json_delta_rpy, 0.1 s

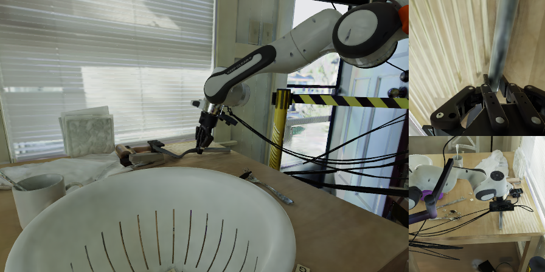R 741 -399 25, 28 3 -96, -58 80 -15, 22. Camera 514 451 293, 23 -95 -23, -97 -24 1

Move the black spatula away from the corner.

{"arm": {"position": {"x": 0.2, "y": -0.1, "z": 4.6}, "grip": 0.00}}
